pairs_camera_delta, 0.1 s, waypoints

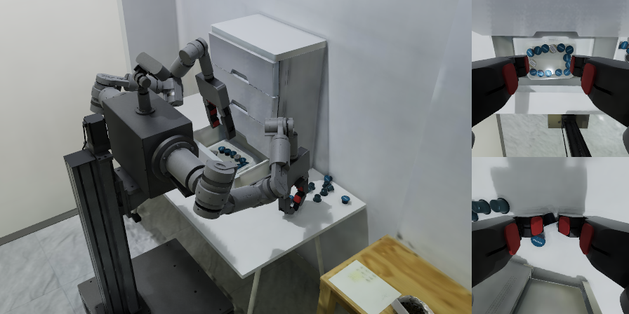R 258 221 1979, 11 76 65, -69 53 -50, 11. L -61 -127 2106, 18 72 67, 55 48 -68, 106. Camera 1316, 0 -83 -56

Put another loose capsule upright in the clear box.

R: position x=-2 y=-24 z=-19 rotation rx=-0.3 ry=-0.7 rz=-0.5 grip=-9 | L: position x=+0 y=+3 z=-2 rotation rx=+0.0 ry=+0.7 rz=+0.1 grip=-1
